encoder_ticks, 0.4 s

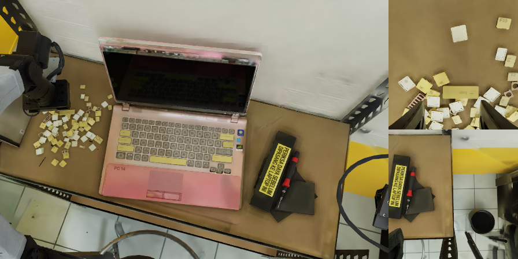R joints -12 78 99 -83 -5 -12, 280 -356 311, 47 -2 -88, 0 -100 2, 98. L joints 11 111 79 -51 -3 -9, 374 389 49, 11 7 -99, 34 -94 -2, 48. Camera 123 -36 895, 31 8 -95, 25 -97 0
1906,2935,3174,1098,1991,1916,98,2173,3313,2946,1468,2019,1946,48

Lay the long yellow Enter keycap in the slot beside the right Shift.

1906,2935,3174,1098,1991,1916,98,2166,3302,2914,1499,2019,1944,49
